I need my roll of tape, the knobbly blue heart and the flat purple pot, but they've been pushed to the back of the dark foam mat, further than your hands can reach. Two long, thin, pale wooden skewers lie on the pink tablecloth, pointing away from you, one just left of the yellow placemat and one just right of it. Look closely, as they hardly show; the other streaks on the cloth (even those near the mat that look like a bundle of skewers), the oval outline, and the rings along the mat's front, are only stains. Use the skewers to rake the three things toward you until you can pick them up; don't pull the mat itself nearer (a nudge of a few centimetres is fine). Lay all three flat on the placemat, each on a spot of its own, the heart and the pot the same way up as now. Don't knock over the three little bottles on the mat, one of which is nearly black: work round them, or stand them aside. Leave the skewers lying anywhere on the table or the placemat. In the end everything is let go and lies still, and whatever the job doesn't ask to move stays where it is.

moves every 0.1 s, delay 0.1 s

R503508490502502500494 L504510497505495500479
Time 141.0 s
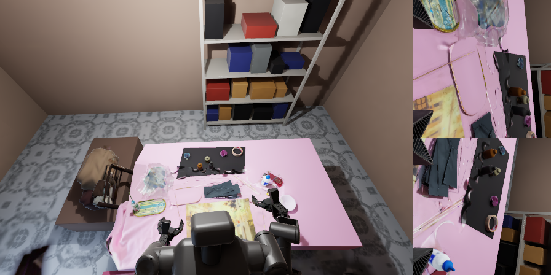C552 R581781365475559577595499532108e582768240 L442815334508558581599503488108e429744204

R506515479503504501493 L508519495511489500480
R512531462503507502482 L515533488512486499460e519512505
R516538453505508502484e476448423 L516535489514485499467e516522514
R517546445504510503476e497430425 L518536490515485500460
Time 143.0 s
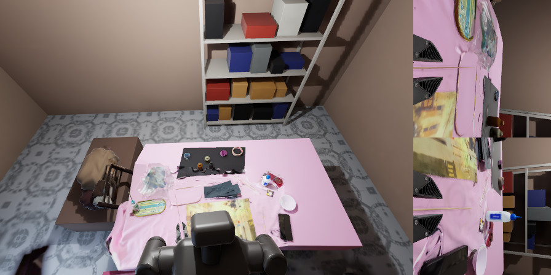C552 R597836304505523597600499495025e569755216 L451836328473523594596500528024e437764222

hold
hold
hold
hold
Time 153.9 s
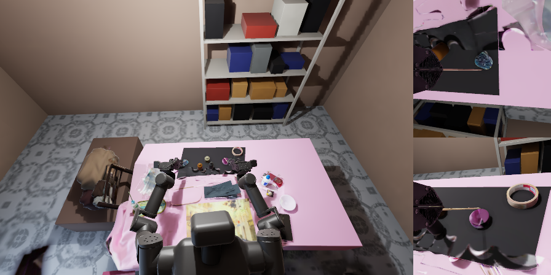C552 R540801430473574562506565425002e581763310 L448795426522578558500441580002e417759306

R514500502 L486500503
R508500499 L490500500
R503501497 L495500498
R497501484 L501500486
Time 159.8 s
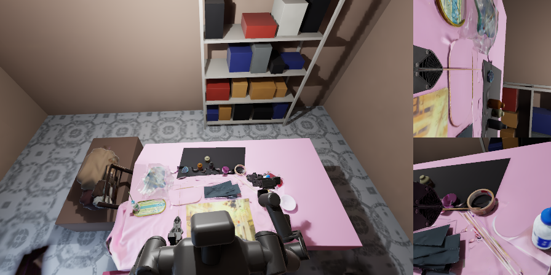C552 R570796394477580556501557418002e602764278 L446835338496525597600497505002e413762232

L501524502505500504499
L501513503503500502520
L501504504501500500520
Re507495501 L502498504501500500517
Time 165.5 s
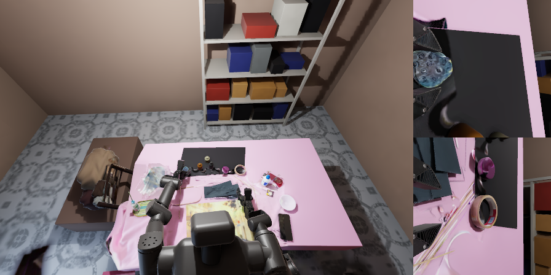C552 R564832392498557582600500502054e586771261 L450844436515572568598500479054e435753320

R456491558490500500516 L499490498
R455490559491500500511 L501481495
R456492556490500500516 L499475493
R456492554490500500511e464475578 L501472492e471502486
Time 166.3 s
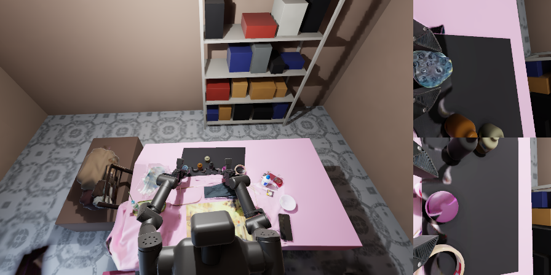C552 R536830429499576565600500501084e564765311 L450833434514572568598500480054e424755314

hold
R501502499
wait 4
R501512506500505500500 L507497486
R501524512500510500500 L513493471
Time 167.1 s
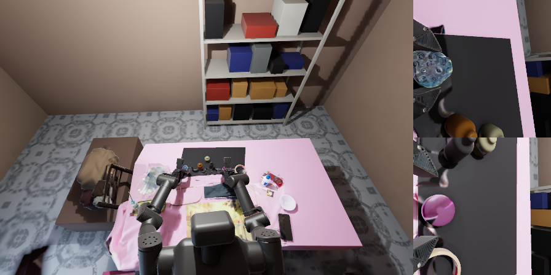C552 R537831431502576565600499498084e561763314 L451832432513572568598500480054e422757311

R498528511499508501500 L523493451
R498523512499504501500 L528493439
R501518512e494481522 L532496434500500499490
R499516511e493478522 L532500434500498499490
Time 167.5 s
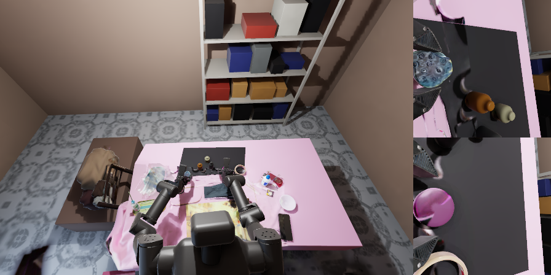C552 R536842435505577563600502490084e555759320 L460828411513571569598501481054e416764296

R503508508501500498462 L533505433499497499490e506523447
R502501503500500499462 L533507433499497499490e511520447
R497498501500499500469 L534507433499497499490
R499499501500500500487 L534506434499497499490
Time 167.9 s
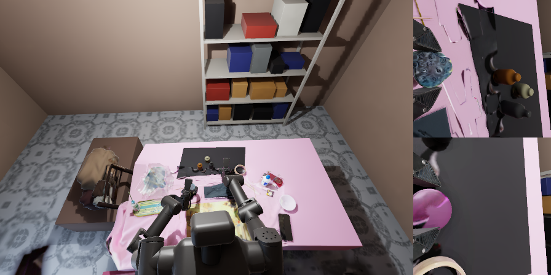C552 R537844437506577564600499491060e554754324 L470829386509572569599501486054e416771276

R499499501500500500488 L534505434499497498490
R499499500500500500488e506498503 L535506433499496498490
R499490498e517505497 L529514439499497499490e515503453
R504481496 L526522445
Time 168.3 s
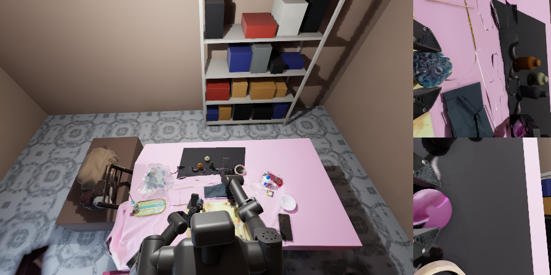C552 R536843436506577563600500490060e555755324 L480830364506571570600501491054e419773261

R501474494 L514529460
R499474490 L507531472
R500484494 L500525485
R499496497 L500518492
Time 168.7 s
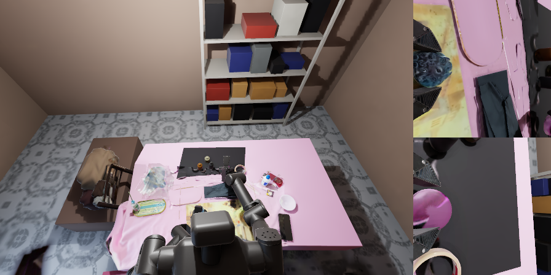C552 R537833435507576564600499491060e562758321 L485840351506572569600500491054e421773250

R498503497e508497503 L500509498500499500524
R498502498e509496504 L501503499500499500524
L502500499500500500520
L501501498500500500508
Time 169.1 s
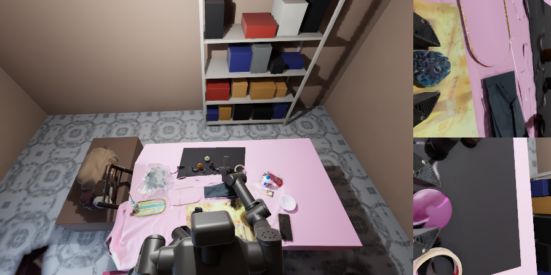C552 R537833434506577564600499491060e565758321 L484843350506572569600500492072e422773250

R499501499
R498501499
hold
hold
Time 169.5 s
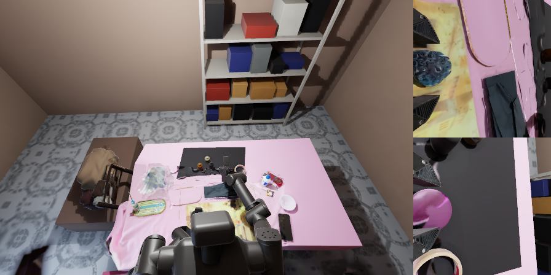C552 R536833434506577564600500491060e565758321 L485843349506572569600500492076e422773249

hold
hold
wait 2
R498496486 L500485497
R495493472 L501470493
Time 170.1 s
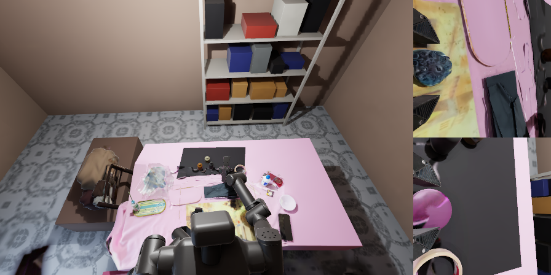C552 R536832433507577564600499490060e567760318 L485842349506572569600500492076e421772248

R490493453 L491459490500499500500
R488493440 L481456487500498500500
R486496434500498501490 L460463486501496500500
R486501434 L445472485501495500500
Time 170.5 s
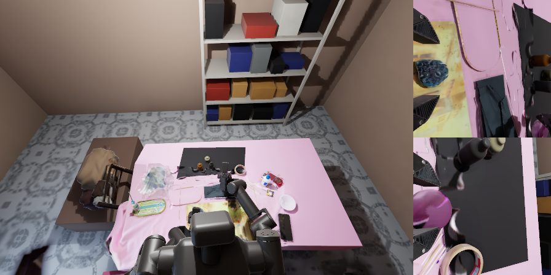C552 R531828412506576564600499491060e573768304 L478825344504572570600499494076e413766243

R486505433499498501490 L437479484501494501500e463464469
R485506433499497501490 L439478484501494501500e466460470
R485506432499497501490 L451484485500495500500
R485506432499497500490 L463487490500496501500
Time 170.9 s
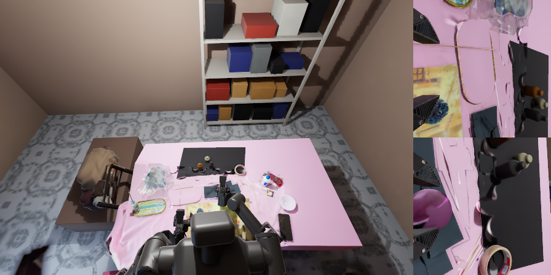C552 R526828390505576564600500493060e578773288 L457818340499571571600499502076e402756235

R484506432499497500490 L481494494
R484507432499497500490 L493498498
R489516442
R493526452
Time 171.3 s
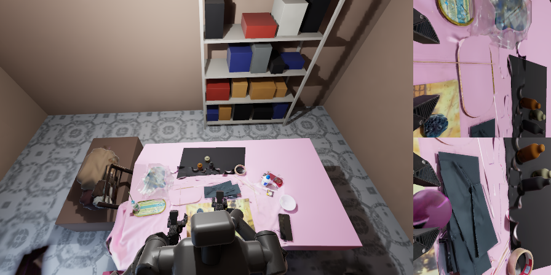C552 R520831363503576565600500496060e581774270 L450816338497571570600500505076e397749232

R498529467
R499528476
R501521488
R500515495
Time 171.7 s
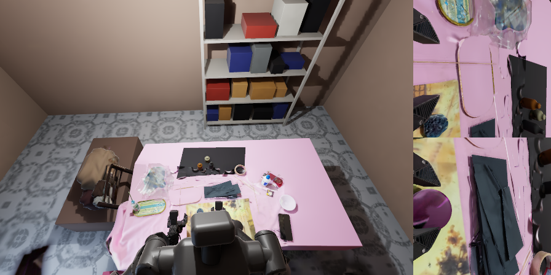C552 R519841354502577564600500497060e582774263 L450816338497571570600500505076e397749232

R500507498500499500524
R499502499500499500524
R499500500500500501520
R499500500500500501508
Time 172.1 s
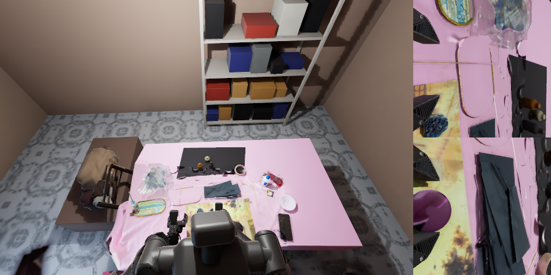C552 R519843354502577564600500497081e582774263 L450816338497571570600500505076e397749232

hold
hold
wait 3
R500483502
R501467504
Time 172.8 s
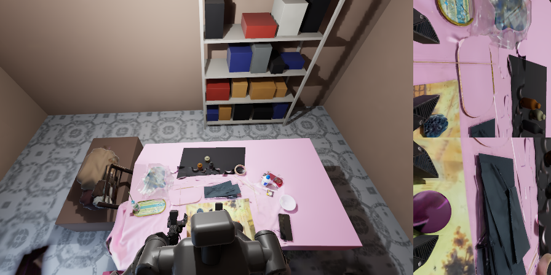C552 R519842353501577564600500498082e583774263 L450816338497571570600500505076e397749232

R512467526
R523476545
R535485561502501499508
R537492565502501499508e503498531
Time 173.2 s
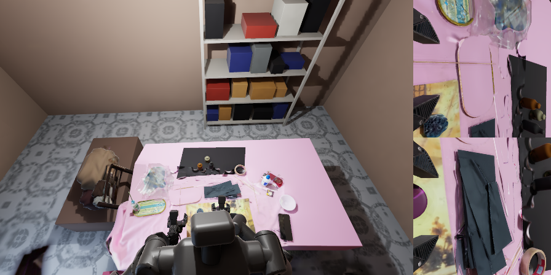C552 R526832366500577563600501498084e586773270 L450816338497571570600500505076e397749232

R540497566501501499510e500497532
R539497566501502500507
R539497566501502499508
R539497565501501499506
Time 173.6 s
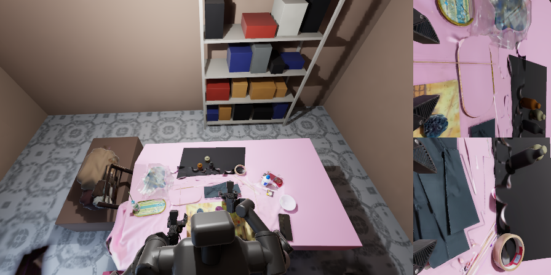C552 R541832391501577563600500498094e588770284 L450816338497571570600500505076e397749232

R538496565501501499508
R539496566501501499506
R538496565501501499508
R539496564501501499505e489481544
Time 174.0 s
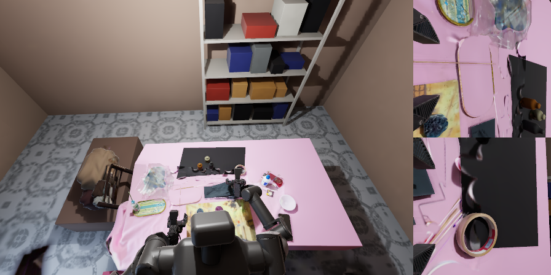C552 R555833412501577564600501498102e588765298 L450816338497571570600500505076e397749232

R530496550501501499506e488484535
R520496538
R508498520
R502499507
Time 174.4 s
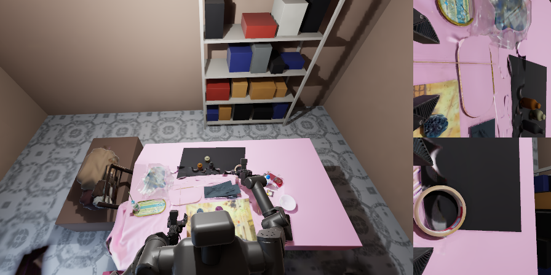C552 R567831430503576564600500496108e586759311 L450816338497571570600500505076e397749232

R498500501
hold
hold
hold
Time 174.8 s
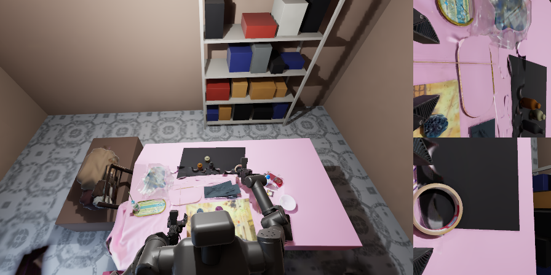C552 R567832430503576564600499497108e585759313 L450816338497571570600500505076e397749232

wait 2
R500512507
R500524513
R500528513
R500524513
R501519512
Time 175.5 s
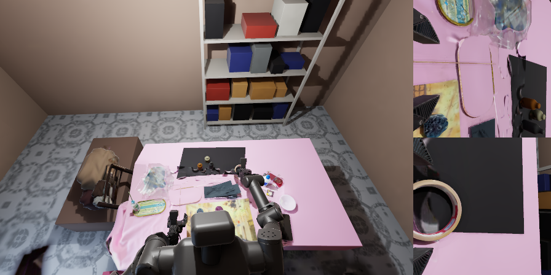C552 R567840435502576565600500497108e579757318 L450816338497571570600500505076e397749232

R500517510
R500509506499500500472
R500502502499500500472
R501499502500500500476
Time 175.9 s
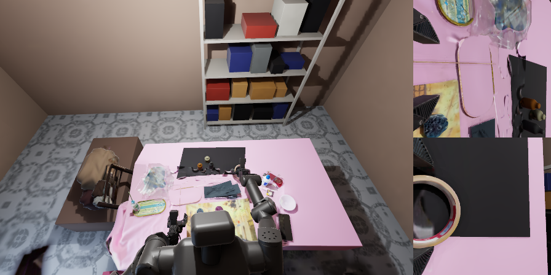C552 R567846438502577564600500497099e572753324 L450816338497571570600500505076e397749232

R501501500500500500488
R501501499500500500488
R500501499500500500488
R501491497
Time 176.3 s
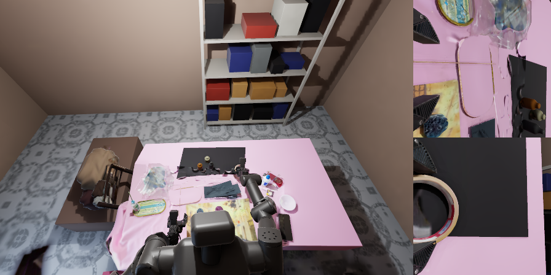C552 R567845439502577564600500497093e573753323 L450816338497571570600500505076e397749232

R501482494
R503473494
R502472493
R502482496
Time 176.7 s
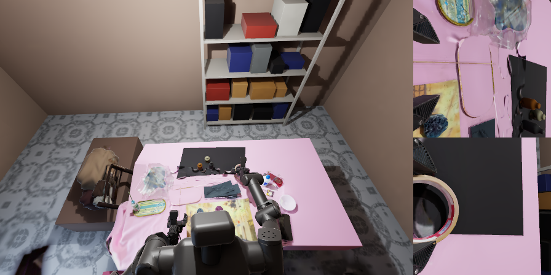C552 R567837436502577564600500497093e579756319 L450816338497571570600500505076e397749232

R501493499
hold
hold
R502499501
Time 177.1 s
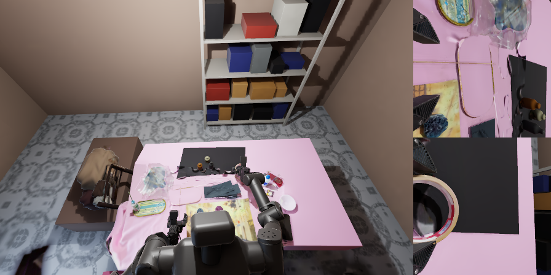C552 R567835435502577564600500497093e581756318 L450816338497571570600500505076e397749232

R502499501
hold
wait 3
R498497486
R496493472
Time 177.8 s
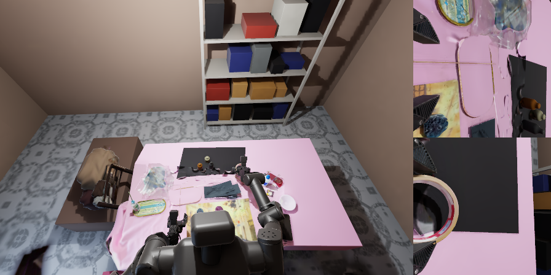C552 R567835435502576564600500497093e582757316 L450816338497571570600500505076e397749232

R494493453
R493492442
R491496435
R491500434
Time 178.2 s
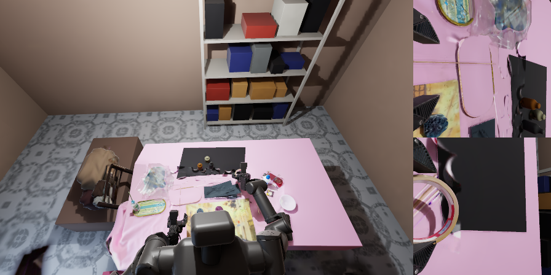C552 R564830417502576565600500497093e590763301 L450816338497571570600500505076e397749232

R490505433499498500490e510515442
R490506433e507512442
R489507433
R489507433499498501490
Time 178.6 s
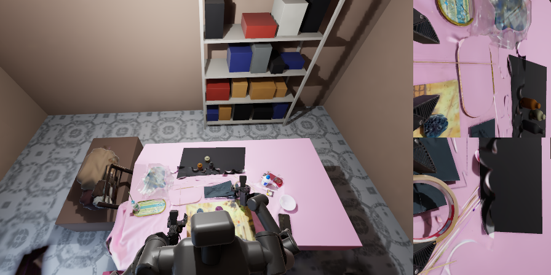C552 R558831389501576565600500498093e595768276 L450816338497571570600500505076e397749232

R490507433
R492506433e507492444
R492517442e502492452
R495527453
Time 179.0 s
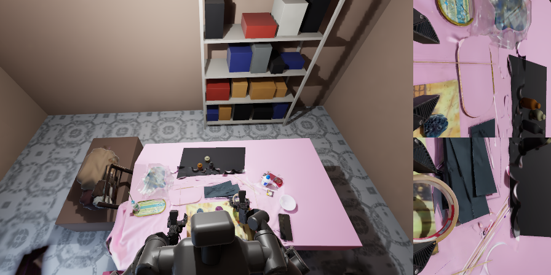C552 R555833368501576565600500500093e598766259 L450816338497571570600500505076e397749232

R497530467
R499528476
R500520488
R499515495
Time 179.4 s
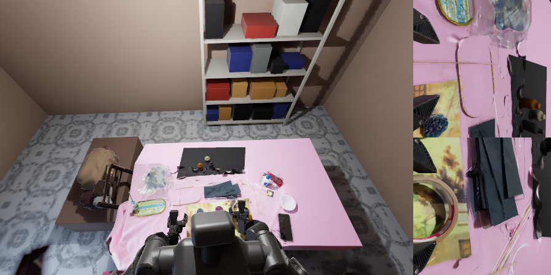C552 R555843356500577564600500500093e598764250 L450816338497571570600500505076e397749232

R498508498500499500517
R498502499500499500517
R498500500500500500514
R498500500500500500507e496502497
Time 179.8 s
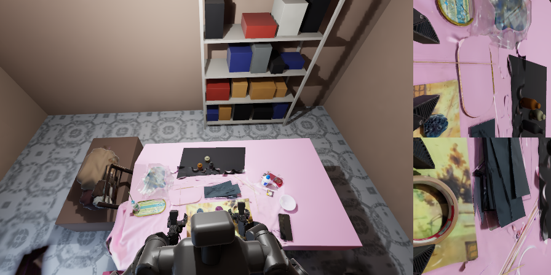C552 R554845356500577564600500500104e597764249 L450816338497571570600500505076e397749232

hold
hold
hold
hold
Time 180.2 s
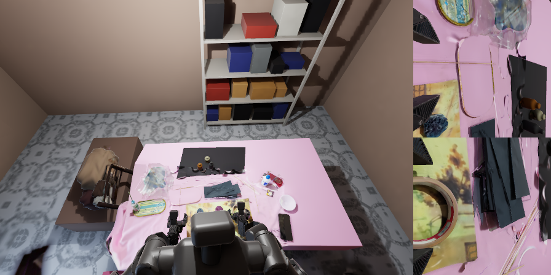C552 R554845356500577564600500500109e597764248 L450816338497571570600500505076e397749232

R500489497
R500477494
R501466492
R502461489
R502457485
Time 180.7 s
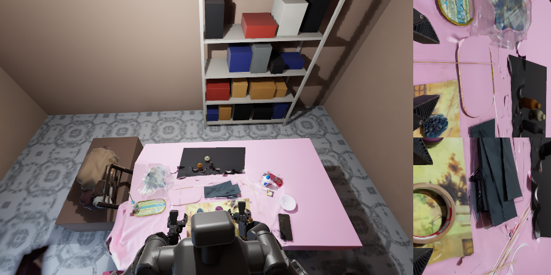C552 R554835353500577564600500500109e599762246 L450816338497571570600500505076e397749232

R503455482
R503464484e503489482
R502474488e500493485
R501487493
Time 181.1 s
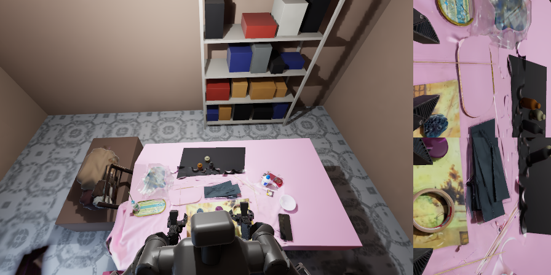C552 R554819346500577564600500501109e602757241 L450816338497571570600500505076e397749232

R501496498
hold
hold
hold
